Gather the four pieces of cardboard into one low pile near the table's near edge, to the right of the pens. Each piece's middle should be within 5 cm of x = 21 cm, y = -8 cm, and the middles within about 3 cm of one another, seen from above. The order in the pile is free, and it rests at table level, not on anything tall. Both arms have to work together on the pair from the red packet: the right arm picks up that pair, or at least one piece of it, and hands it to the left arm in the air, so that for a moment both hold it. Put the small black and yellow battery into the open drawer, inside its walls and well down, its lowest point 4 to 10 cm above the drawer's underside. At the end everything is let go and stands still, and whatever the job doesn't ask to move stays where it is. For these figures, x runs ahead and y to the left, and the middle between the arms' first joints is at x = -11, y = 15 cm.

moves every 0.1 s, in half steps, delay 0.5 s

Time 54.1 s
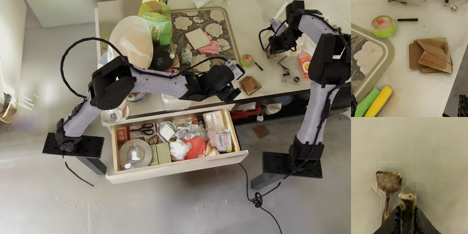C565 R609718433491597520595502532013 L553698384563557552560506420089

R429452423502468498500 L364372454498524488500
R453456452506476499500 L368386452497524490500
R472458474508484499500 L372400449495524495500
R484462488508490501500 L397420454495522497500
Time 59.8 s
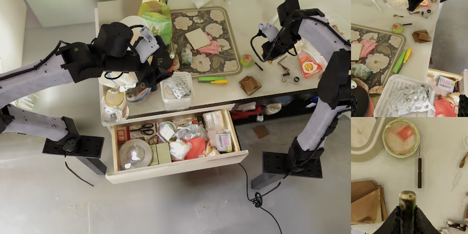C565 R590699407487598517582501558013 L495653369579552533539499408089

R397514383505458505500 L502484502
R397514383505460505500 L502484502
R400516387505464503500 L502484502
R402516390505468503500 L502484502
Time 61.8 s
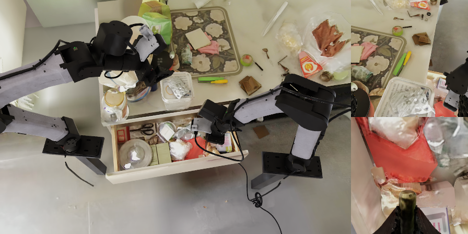C565 R538744341478598498512504599013 L496652369580551533539499408089

R513528506503506495500
R517528506503506495500
R517528506503508494500
R517526506503508494500
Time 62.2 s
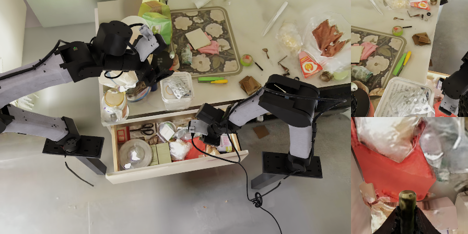C565 R535749342473596501512503599013 L496652369580551533539499408089

R517528506503506494500
R517526506503506494500
R519528505503506494500
R517526506503506494500
R517526506503506494500
R517526506503506494500
R517526506503506494500
R517526506503506494500
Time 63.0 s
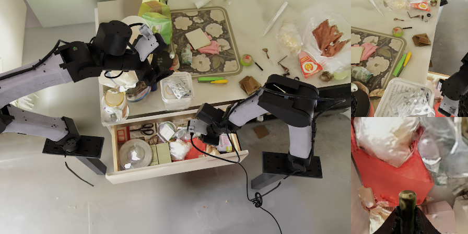C565 R534749343472596501512502599013 L496651369580550534539499408089

R515522504503506495500
R511514505504506497500
R507506505
R503504504
R503504504
R504504501
R504504501
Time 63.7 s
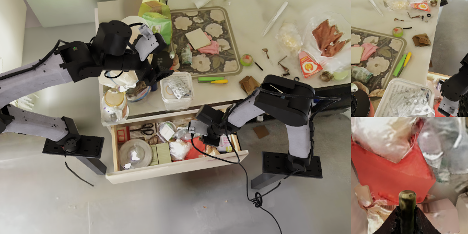C565 R535752343474597502513502599013 L496651369580550534539499408089

R504504501
R506504501
R504504501
R506504501
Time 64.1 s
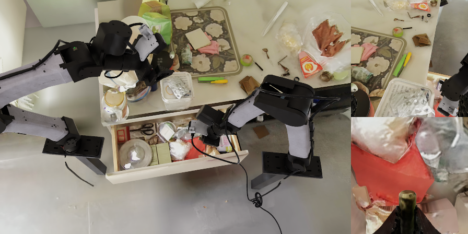C565 R535752343474596503514501599013 L496651369580550534539499408089

R504504501
R506504501
R502508502
R500512502
R490526501
R480536505
R467542507
R454540514503502506500
R454532516505502507500
R463528513505502507500
R473518510505502505500
R479512509503502506500
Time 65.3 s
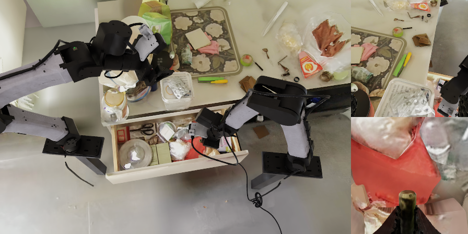C565 R536757342477597501514502599013 L496651369580550534539499408089

R481502511503502506500
R483500510
R485498510
R487498510
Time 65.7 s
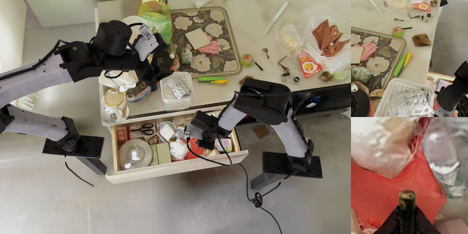C565 R532764343476597502514502599013 L496651369580550534539499408089

R487500510502502502515
R487500510502502502515
R487500510502502502510
R491500507
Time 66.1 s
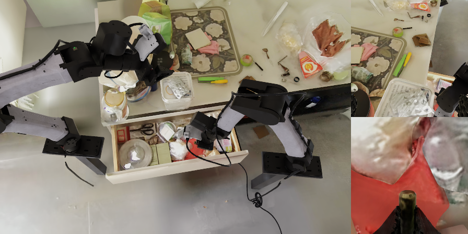C565 R531765343475597502514502599013 L496651369580550534539499408089

R493500507
R495500505
R495500505
R495500505
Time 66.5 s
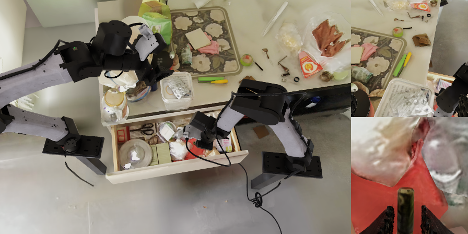C565 R531765343475597502514501599026 L496651369580550534539499408089

R497496505
R497492505
R499470504
R500446502
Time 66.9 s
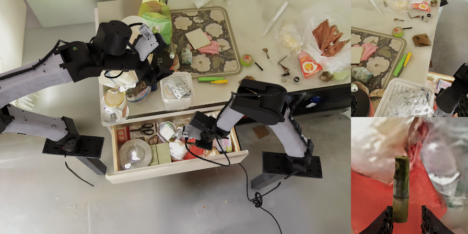C565 R530765343474597502515501599027 L496651369580550534539499408089

R504406501
R508374501
R520358495500500498540
R535362489499500492540
R546374486496500488533
R546382486496500486514
R539402491496500486507
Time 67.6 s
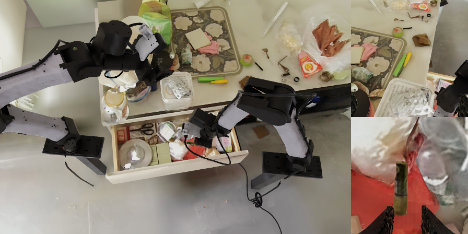C565 R528757344472596504515501599027 L496651369580550534539499408089

R529416494496500488500
R526444496497500490500
R524462497499500492500
R520474497
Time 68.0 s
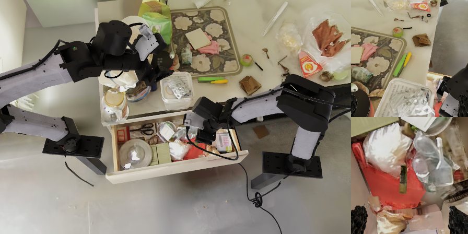C565 R528737344468595505515500599073 L496651369580550534539499408089

R512474502
R507474505
R503474506
R501474506
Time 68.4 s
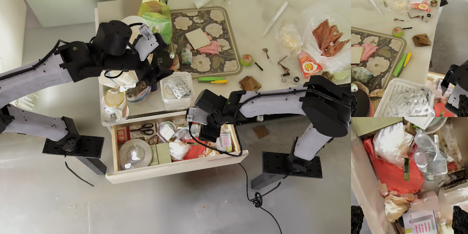C565 R531724343472596503515501599079 L496651369580550534539499408089

R501474506
R501474508
R501474508
R501474508
